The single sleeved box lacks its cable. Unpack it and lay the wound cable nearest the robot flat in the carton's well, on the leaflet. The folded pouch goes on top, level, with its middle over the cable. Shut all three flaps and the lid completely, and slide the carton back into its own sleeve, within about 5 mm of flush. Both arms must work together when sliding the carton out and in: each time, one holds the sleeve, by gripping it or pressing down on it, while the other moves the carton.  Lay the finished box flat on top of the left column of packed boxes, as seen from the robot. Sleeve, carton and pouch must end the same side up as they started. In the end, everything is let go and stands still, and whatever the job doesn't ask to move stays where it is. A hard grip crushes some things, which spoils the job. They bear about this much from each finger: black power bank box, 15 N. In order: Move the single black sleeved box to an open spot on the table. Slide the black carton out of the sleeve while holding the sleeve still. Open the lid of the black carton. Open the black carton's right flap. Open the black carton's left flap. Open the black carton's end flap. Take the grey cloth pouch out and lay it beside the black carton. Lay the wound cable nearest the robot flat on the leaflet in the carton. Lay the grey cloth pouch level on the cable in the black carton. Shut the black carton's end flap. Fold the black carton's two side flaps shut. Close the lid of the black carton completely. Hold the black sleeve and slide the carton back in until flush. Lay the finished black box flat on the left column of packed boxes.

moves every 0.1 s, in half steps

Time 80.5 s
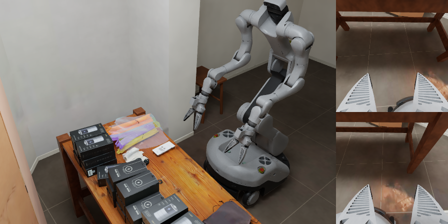C534 R535865741459586470442500582119e638760800 L598864648457586473444498583118e704760706 E500533

R496498495e497500500 E499498
R486488485499500502500e490502500
R473476469495498504500e482504502
R459462454493496507500e470504504
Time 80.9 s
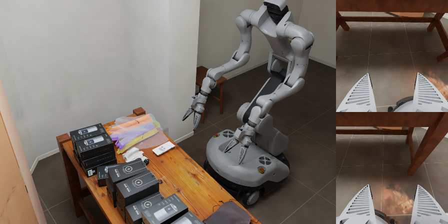C534 R532862738457585468442501581119e635760800 L598864648457586473444498583118e704760706 E500533

R448446441491496509500e460504504
R438432432489494509500e449504503
R431422424488494511500e439504503
R429412420489494512500e431502505
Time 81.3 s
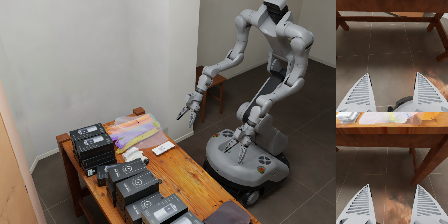C534 R521849723454579460439504579119e625761801 L598864648456586473444498583118e704760706 E500533

R427404419491492513500e422498506
R427398424491492513500e415494506
R429392428492492511500e411488508
R434390434492492511500e407482507
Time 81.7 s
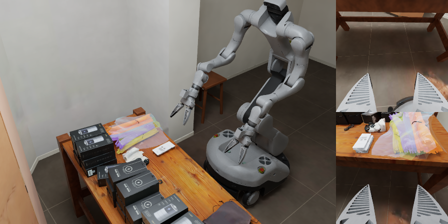C534 R510830708452573452434505575119e609759803 L598864648456586473444498583118e704760706 E500533

R437390443495492511500e404476511
R441394456497492510500e403468512
R443394467500492510500e400460513
R448402483504494508500e404454515
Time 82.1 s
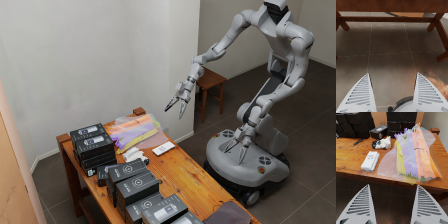C534 R501811699451570448430504571119e591753806 L598864648456586473444498583118e704760706 E500533

R450406499505496506500e407448517
R450410511508498506500e413442519
R451418524509500504500e419438521
R452420537511502505500e426434526
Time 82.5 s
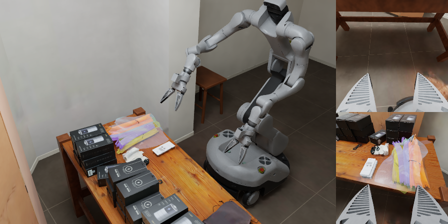C534 R494796701451573452429499570119e575742810 L598864648456586473444498583118e704760706 E500533

R453426550512504504500e433430529
R456428559513506502500e442430530
R457432568513508502500e448430532
R462436571512510501500e457432533
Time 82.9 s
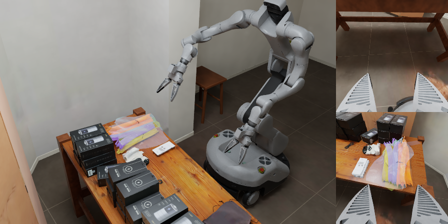C534 R488785713450577461432493573119e564729815 L598864648456586473444498583118e704760706 E500533

R464440575510510500500e464434533
R467440575510512500500e471438531
R475448573511512498500e478444528
R480452567508510499500e482448526
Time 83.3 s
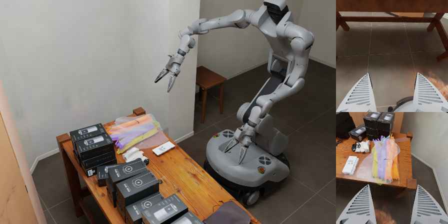C534 R484775728449581470438489577119e559717821 L598864648456586473444498583118e704760706 E500533

R483458559507508497500e487456525
R487466552507508497500e491464520
R489470544506508499500e494470515
R494478533503506500500e498478513
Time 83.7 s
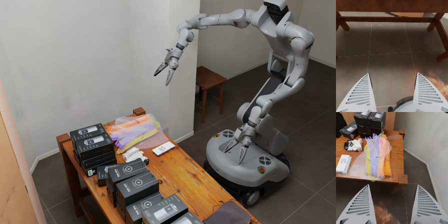C534 R482769737449583477442487580119e557711825 L598864648456586473444498583118e704760706 E500533

R497486518e499488509
R498496506e499494502
hold
hold
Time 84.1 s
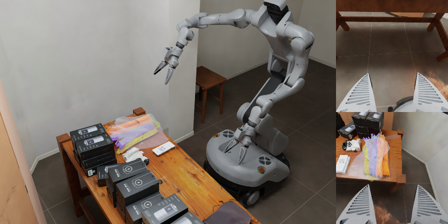C534 R482768739449583477442487581119e557709827 L598864648456586473444498583118e704760706 E500533

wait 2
L496500499e501500496
L488500496501506506500e508498486
L477498494501512513500e517494473
L472494488500516517500e526490460
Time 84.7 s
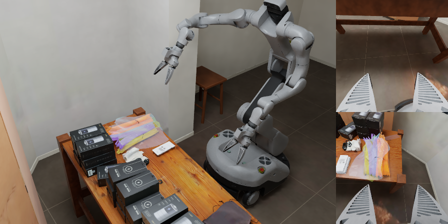C534 R482768739449583477442487581119e557709827 L594863648450583476449494586118e706759702 E500533

L473490486501522520500e533486447
L474482484501526523500e538480436
L481470482502530526500e542472427
L492458480500534527500e544464421
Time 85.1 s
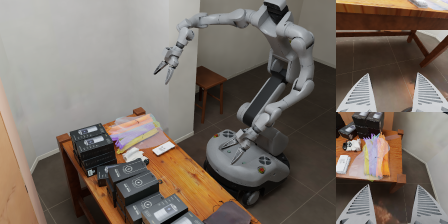C534 R482768739449583477442487581119e557709827 L587857646432572489469484594118e714755690 E500533

L507446476499536526500e544454416
L522436472497538525500e540446416
L535424468493538524500e536438415
L547412465491538523500e533430418
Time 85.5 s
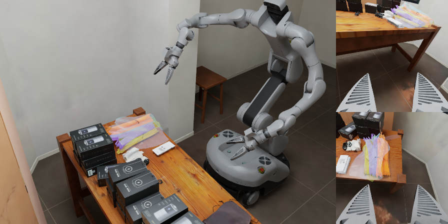C534 R482768739449583477442487581119e557709827 L590841642418557509498482598118e721744673 E500533

L560404464491540520500e525426422
L568402462487540518500e519424428
L570402464484538516500e515422434
L571406465484536513500e510424444
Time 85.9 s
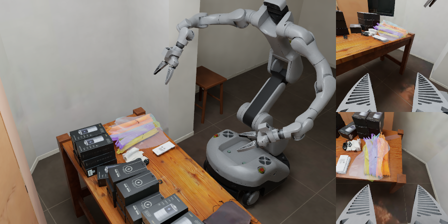C534 R482768739449583477442487581119e557709827 L603820637416547528527491596118e725729660 E500533

L571414469484532508500e506430453
L562424471484528506500e503436461
L553438476485524504500e499448470
L540456482488518504500e498462479
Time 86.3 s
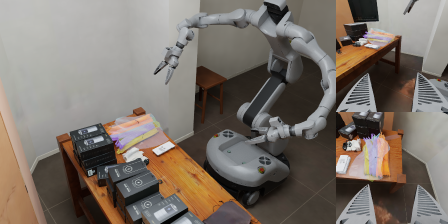C534 R482768739449583477442487581119e557709827 L614806633420546539545502589118e726718653 E500533

L524474487492510501500e499476487
L510490493e499490494
L504496498
hold
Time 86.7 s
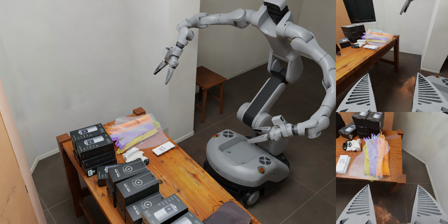C534 R482768739449583477442487581119e557709827 L616804632422547540548504588118e726716652 E500533

hold
L500496497
L498496496
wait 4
B505503501
B509505501
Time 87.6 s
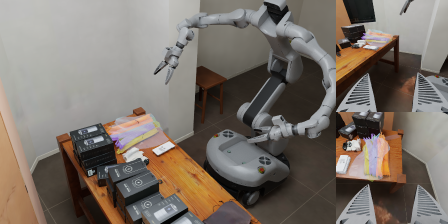C534 R482768739449583477442487581119e557709826 L616803632422547540548505588118e725716651 E500533

B513508500
B517510499
B519511500
B519511500
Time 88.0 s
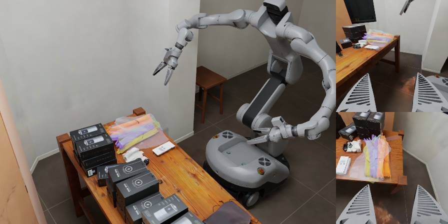C534 R480768735449583477442487581119e556709823 L614803629421547540548505588118e724716648 E500533

B520511500
B520511500
B520511500
B520511500
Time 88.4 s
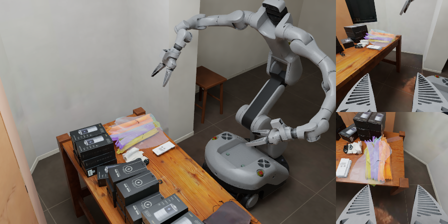C534 R478768731449583477442487581119e553709819 L612803624421547540548505588118e722716644 E500533

B520511499
B519511499
B519512500
B519512500
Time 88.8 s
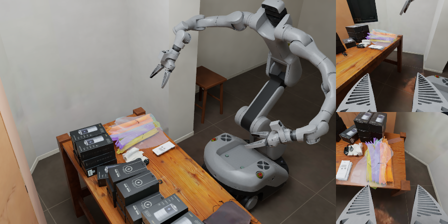C534 R476768726449583477442487581119e551709814 L610803619421547540548505588118e719716639 E500533

B520512500
B520512500
B520511499
B520511499
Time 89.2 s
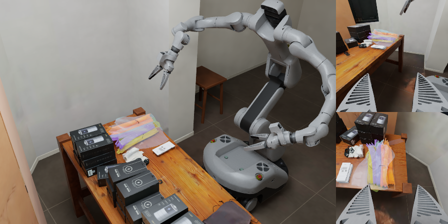C534 R474768722449583477442487581119e549709809 L608803615421547540548505588118e717716634 E500533

B520511500
B520511500
B520511499
B519511499
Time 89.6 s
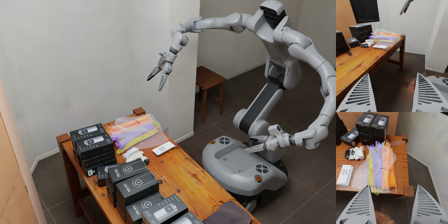C534 R471768717449583477442487581119e547709805 L605803610421547540548505588118e715716630 E500533

B519512499
B519512500
B520512500
B520511499
